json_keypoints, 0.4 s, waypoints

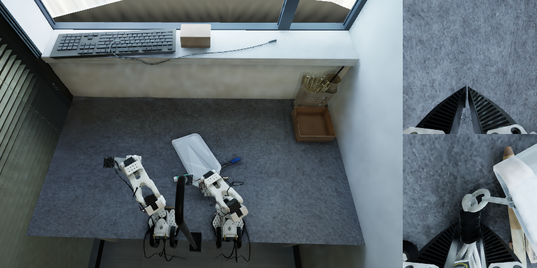R 105 -51 17, -3 -4 -100, 100 1 -3, 11. L 174 225 87, 27 16 -95, 96 -1 27, 0. Camera -154 -37 927, 48 2 -88, 1 -100 -2
{"right": {"points": [108.5, -46.3, 136.5, 89.0, -51.6, 17.1, 120.2, -51.3, 16.1]}, "left": {"points": [141.5, 206.7, 200.9, 183.5, 225.3, 89.6, 164.2, 225.6, 84.2]}}

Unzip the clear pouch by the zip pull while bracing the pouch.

{"right": {"points": [110.2, -44.8, 153.0, 98.1, -49.0, 33.3, 118.0, -48.8, 32.9]}, "left": {"points": [138.8, 206.8, 201.0, 180.8, 225.4, 89.7, 161.6, 225.7, 84.3]}}
